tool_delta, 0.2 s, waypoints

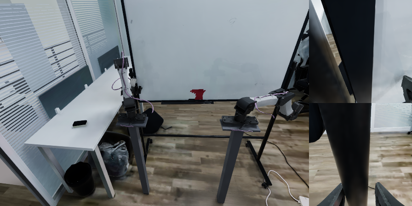R 995 834 1131, 18 21 96, 98 3 -19, 33. L -215 625 1294, 34 29 90, 93 5 -36, 90. Camera 833, -5 53 85, 100 9 0

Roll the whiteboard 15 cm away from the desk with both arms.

R505501491499500497539 L501500498497501500500
